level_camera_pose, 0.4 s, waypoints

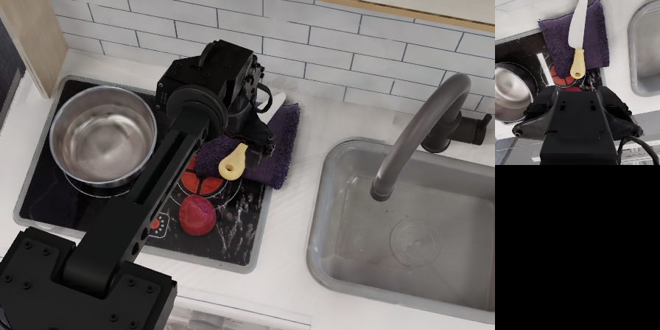R -20 745 339, -2 100 -2, 89 1 -46, 55. Camera 848, 0 92 39, 100 0 0
R495686335498600498589501454055

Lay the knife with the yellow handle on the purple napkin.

R495685335498600498589501454056
